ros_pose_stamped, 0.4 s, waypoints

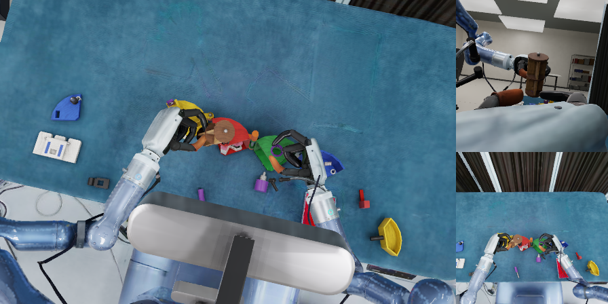R 403 -61 222, -5 98 21, 99 3 12, 21, tips 3 102 109, -8 121 133, -13 79 74, -29 85 66, -47 88 59. L 407 84 229, 14 -96 -26, 99 11 11, 3, tips -4 106 103, 14 114 130, 23 76 92, 36 81 76, 55 87 71. Camera 216 -5 1103, 18 4 -98, 23 -97 0
right_pose: {position: {x: 0.4032, y: -0.0606, z: 0.2215}, orientation: {x: -0.402, y: -0.481, z: -0.570, w: 0.532}}
right_gripper: {position: 0.0207}
right_thumb: {thumb_x: 0.0030, thumb_y: 0.1019, thumb_z: 0.1090}
right_index: {index_x: -0.0081, index_y: 0.1210, index_z: 0.1331}
right_middle: {middle_x: -0.0129, middle_y: 0.0787, middle_z: 0.0738}
right_ring: {ring_x: -0.0289, ring_y: 0.0846, ring_z: 0.0657}
right_little: {little_x: -0.0466, little_y: 0.0877, little_z: 0.0589}
left_pose: {position: {x: 0.4067, y: 0.0841, z: 0.2286}, orientation: {x: 0.553, y: 0.570, z: -0.371, w: 0.482}}
left_gripper: {position: 0.0026}
left_thumb: {thumb_x: -0.0041, thumb_y: 0.1057, thumb_z: 0.1032}
left_index: {index_x: 0.0140, index_y: 0.1142, index_z: 0.1296}
left_middle: {middle_x: 0.0229, middle_y: 0.0760, middle_z: 0.0915}
left_ring: {ring_x: 0.0364, ring_y: 0.0814, ring_z: 0.0756}
left_little: {little_x: 0.0548, little_y: 0.0872, little_z: 0.0714}

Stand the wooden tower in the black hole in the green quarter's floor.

right_pose: {position: {x: 0.4041, y: -0.0479, z: 0.2089}, orientation: {x: -0.391, y: -0.477, z: -0.572, w: 0.541}}
right_gripper: {position: 0.0188}
right_index: {index_x: -0.0081, index_y: 0.1211, index_z: 0.1331}
right_little: {little_x: -0.0466, little_y: 0.0877, little_z: 0.0588}
left_pose: {position: {x: 0.3990, y: 0.0165, z: 0.2385}, orientation: {x: 0.529, y: 0.508, z: -0.429, w: 0.528}}
left_gripper: {position: 0.0000}
left_thumb: {thumb_x: -0.0040, thumb_y: 0.1057, thumb_z: 0.1033}
left_middle: {middle_x: 0.0228, middle_y: 0.0760, middle_z: 0.0915}
